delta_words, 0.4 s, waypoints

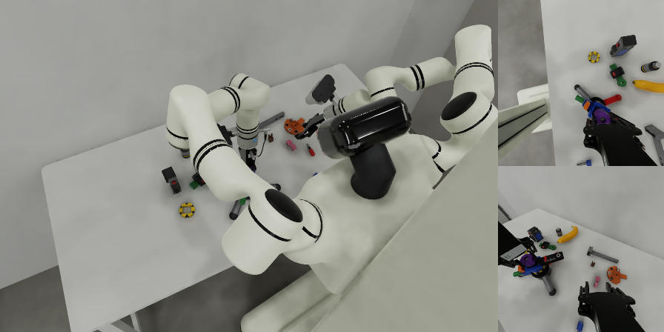R 173 883 726, -46 84 29, 54 0 84, 46. L -5 893 586, -1 100 -1, -35 1 94, 34. Camera 1035, 0 83 56, 100 0 0

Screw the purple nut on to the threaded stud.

R right 0 tipaway 0 open 1 L down 6 tipaway 0 close 34
